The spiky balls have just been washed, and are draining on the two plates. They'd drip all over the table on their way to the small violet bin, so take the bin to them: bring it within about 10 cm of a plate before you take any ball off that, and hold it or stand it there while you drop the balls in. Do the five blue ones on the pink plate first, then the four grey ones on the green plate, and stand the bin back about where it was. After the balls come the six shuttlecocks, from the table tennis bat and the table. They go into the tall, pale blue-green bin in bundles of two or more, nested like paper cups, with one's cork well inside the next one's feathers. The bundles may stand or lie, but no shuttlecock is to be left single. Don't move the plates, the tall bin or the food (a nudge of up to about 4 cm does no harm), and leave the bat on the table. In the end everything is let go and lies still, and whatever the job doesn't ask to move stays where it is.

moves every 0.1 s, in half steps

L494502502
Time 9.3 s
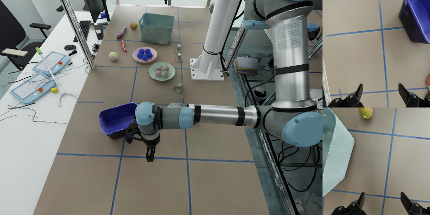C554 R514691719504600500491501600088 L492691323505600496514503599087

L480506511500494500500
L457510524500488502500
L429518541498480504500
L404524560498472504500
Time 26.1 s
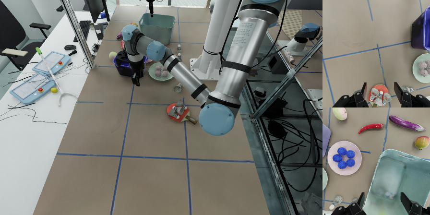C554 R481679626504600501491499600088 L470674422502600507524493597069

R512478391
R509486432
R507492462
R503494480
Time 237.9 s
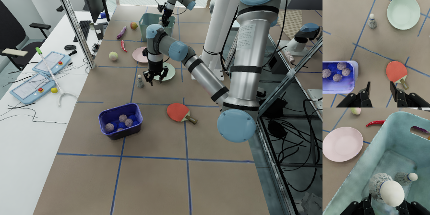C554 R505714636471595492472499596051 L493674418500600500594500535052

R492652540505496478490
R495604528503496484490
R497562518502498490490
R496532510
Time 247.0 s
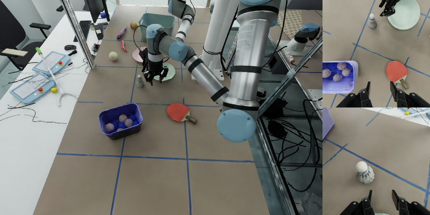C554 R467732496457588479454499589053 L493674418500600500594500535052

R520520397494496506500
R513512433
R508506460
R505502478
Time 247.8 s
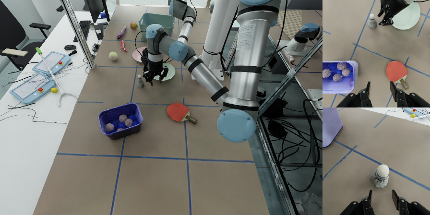C554 R469734486456587477453500588053 L493674418500600500594500535052

hold
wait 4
R494510498
R488520494
R484528491
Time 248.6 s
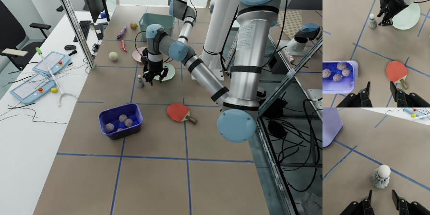C554 R469735485456587477453500588053 L493674418500600500594500535052

R479534487
R475538487
R473538487
R471538487
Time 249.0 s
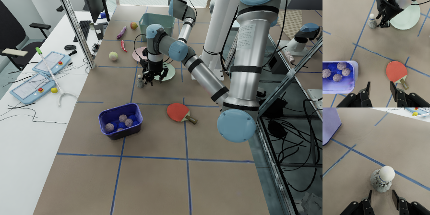C554 R467740483456587477453500588053 L493674418500600500594500535052

R476534489
R471528487
R465522485
R463516485
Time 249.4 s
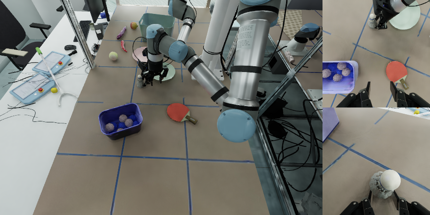C554 R464744482456587477453500588053 L493674418500600500594500535052

R470510489
R478506493
R486502497500500500460
R490500498500500500460
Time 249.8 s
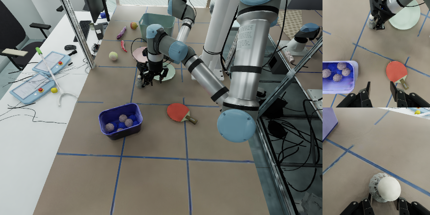C554 R461745480456587476453500588053 L493674418500600500594500535052

R492500500500500500460
R494500502
R496470506500502500460
R498442510500504498460
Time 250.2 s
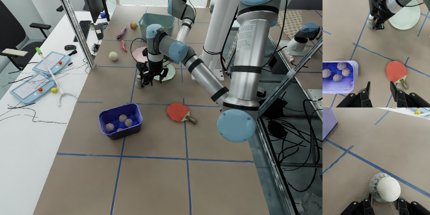C554 R461744480456587476453500588051 L493674418500600500594500535052

R502418540500514496460
R505404574500522492490
R508400604498532488490
R511398624497538486490
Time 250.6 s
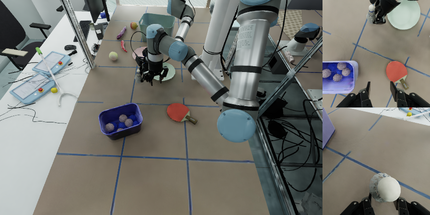C554 R461733487457588480460502592051 L493674418500600500594500535052

R513398636497542486490
R513398642497544486490
R516398646497544486490
R516398646497544484490
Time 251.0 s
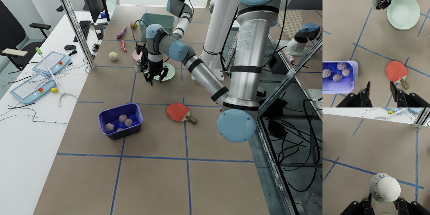C554 R462721503459590486477504597051 L493674418500600500594500535052

R513406636497540486490
R513414626497538486490
R509438592498528490490
R508458562500518494490
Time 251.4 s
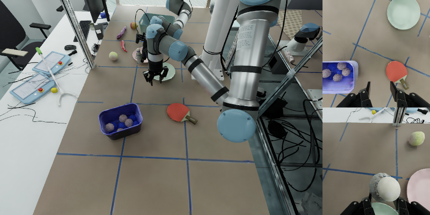C554 R463710517462592491492506600051 L493674418500600500594500535052

R505478536500510496490
R505488520
R502494512
R502498508
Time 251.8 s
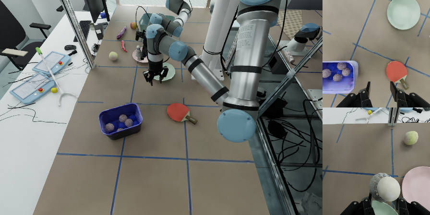C554 R463708520463593492495506600051 L493674418500600500594500535052

R502500504
hold
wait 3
R494500512500504500490
R482496553500516498490
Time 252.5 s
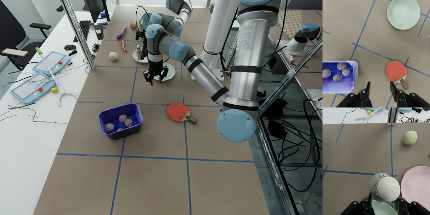C554 R463708521463593493496506600051 L493674418500600500594500535052

R466490615502532494490
R449478692502554490490
R442466764501576486490
R454468726502566488490
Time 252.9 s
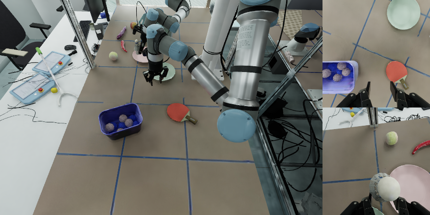C554 R458706541466594500516506599051 L493674418500600500594500535052

R462456770501582486490
R476464701502562490490
R485448751500580488490
R501430796500598488490
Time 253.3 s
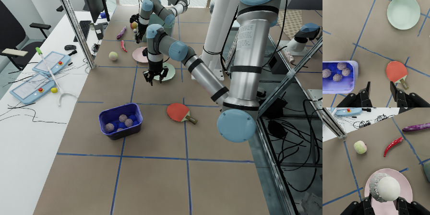C554 R454702570472596510545503589051 L493674418500600500594500535052

R505440746500582490490
R527424779498598490490
R526442703498572494490
R547428730498586494490
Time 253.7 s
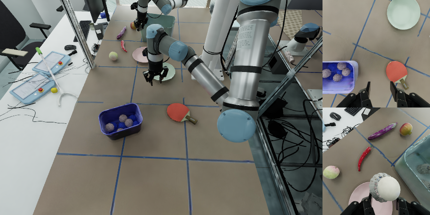C554 R456694601482597519575501566051 L493674418500600500594500535052

R567418744496598494490
R559432696498580496490
R574426699496586496490
R581428681496584498490
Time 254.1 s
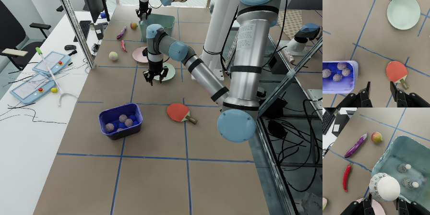C554 R463685627491597522593500536051 L493674418500600500594500535052

R582430663496580498490
R571444629498564498490
R549460586498544498490
R530476551500526500490
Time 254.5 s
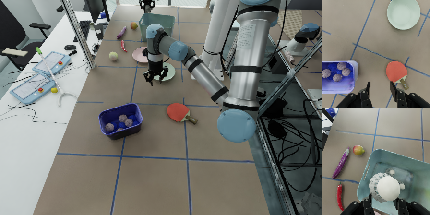C554 R472678644498597523600500508051 L493674418500600500594500535052

R517488525500514500490
R508494512500506500490
R504496506
hold
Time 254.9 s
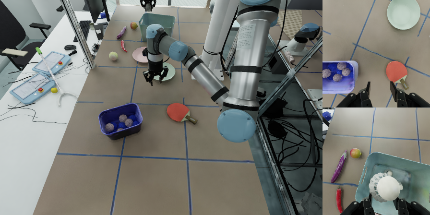C554 R473677646499597523600500504051 L493674418500600500594500535052

hold
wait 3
R496514496
R488552494
R480608491
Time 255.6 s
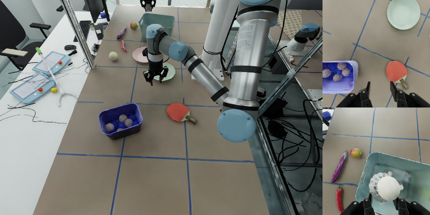C554 R473678646499597523600500504051 L493674418500600500594500535052

R478670489
R482722491
R494756496
R502706498
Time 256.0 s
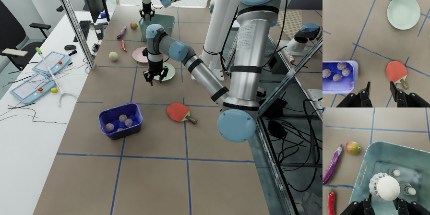C554 R470705645499597523600500504051 L493674418500600500594500535052

R514704505
R522682509
R522652509
R520608507
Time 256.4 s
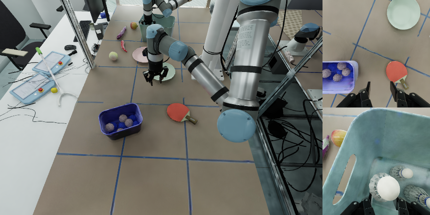C554 R472723646499597523600500504051 L493674418500600500594500535052

R514568505
R508538504
R506520502
R504512502
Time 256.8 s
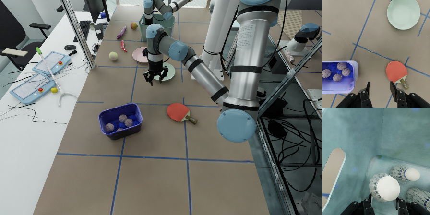C554 R473729646499597523600500504051 L493674418500600500594500535052

R502508500
R502506500
hold
hold
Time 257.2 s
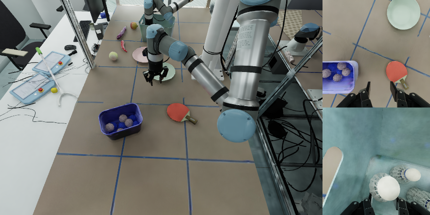C554 R473730646499597523600500504051 L493674418500600500594500535052

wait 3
R500510500
R500522500
R500534500
R498542500
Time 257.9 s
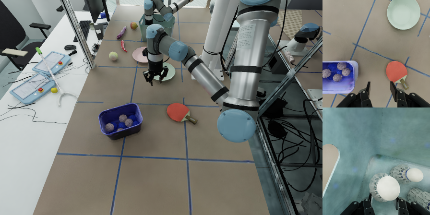C554 R473732646499597523600500504051 L493674418500600500594500535052

R498546498
R498548498
R498544498
R500532498
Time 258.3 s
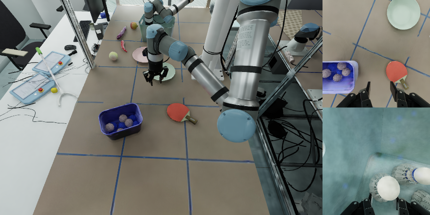C554 R473738646499597523600500504051 L493674418500600500594500535052

R500520498
R500512498500500500518
R498506498500500500518
R498502498500500500518
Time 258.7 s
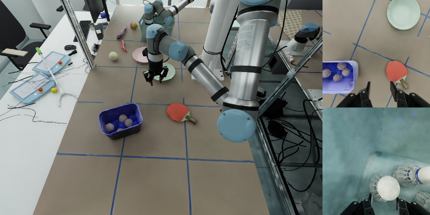C554 R473740646499597523600500504051 L493674418500600500594500535052

R498500498500500500518
R500472492500500500517
R500444488
R501410486
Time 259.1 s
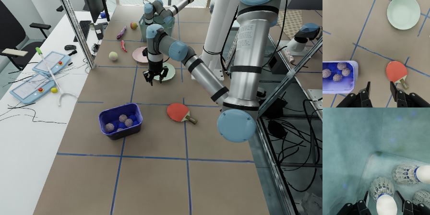C554 R473738646500597523600499504069 L493674418500600500594500535052

R499384482
R499358484
R499338486
R500322490
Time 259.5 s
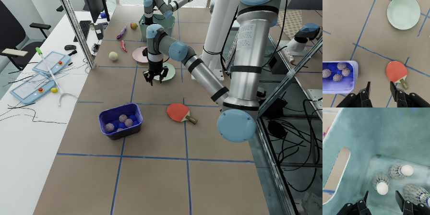C554 R473722644500597523600499504068 L493674418500600500594500535052

R500358494
R502352496
R504346506
R505330514
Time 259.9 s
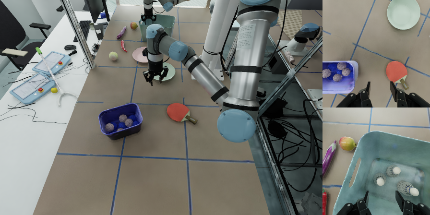C554 R473704643500597523600499504068 L493674418500600500594500535052

R512330548
R519336579
R519380573
R524392595
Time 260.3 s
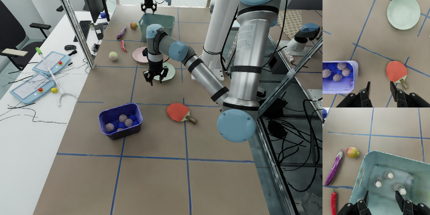C554 R475685650499597523600500504068 L493674418500600500594500535052

R528398613
R529402621
R531402625
R524428595
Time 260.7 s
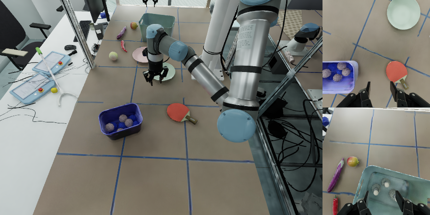C554 R477674663499597523600500504068 L493674418500600500594500535052

R518450565
R511472538
R509484520
R504492510
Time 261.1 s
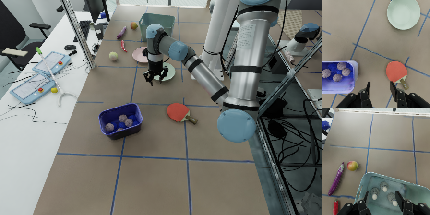C554 R479670669499597523600500504068 L493674418500600500594500535052

R504494506
R502496504
hold
hold
